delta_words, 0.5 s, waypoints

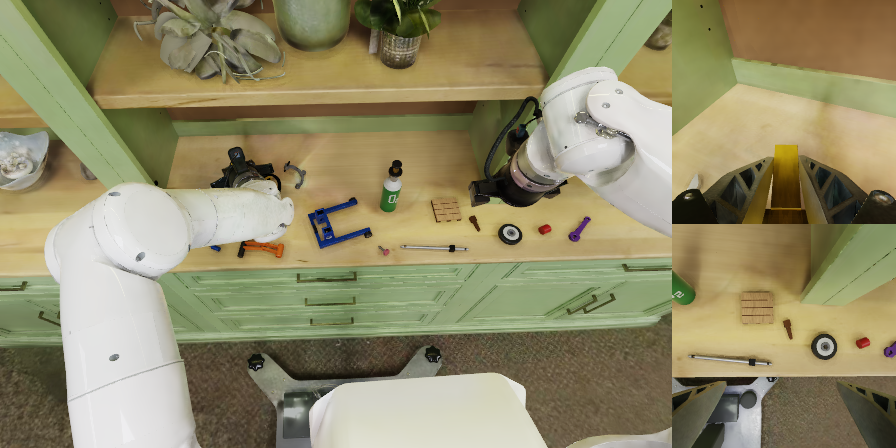R 316 584 381, 12 95 28, 99 -13 5, 87. L -253 731 587, -41 49 77, 90 5 44, 18. Camera 809, 0 87 50, 100 0 0

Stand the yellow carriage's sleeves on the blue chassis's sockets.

R right 0 L right 13 up 44 near 11 tipnear 4 cw 7 tipleft 8 close 18
